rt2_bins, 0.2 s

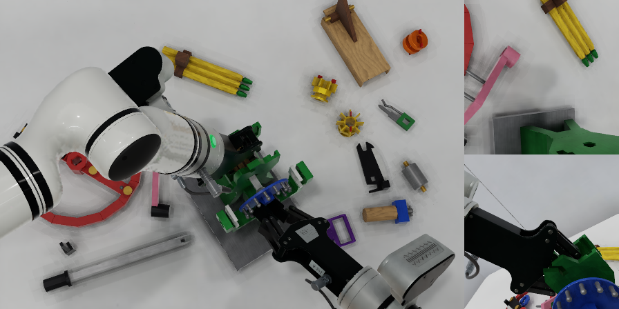R 321 1 95, 75 61 -26, 35 -70 -62, 17. L 386 31 106, 14 -34 -93, 40 -84 37, 23. Camera 165 64 935, 27 -3 -96, -11 -99 0

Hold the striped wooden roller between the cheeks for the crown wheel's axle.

0 129 129 128 135 131 127 255 128 128 128 128 128 128 255
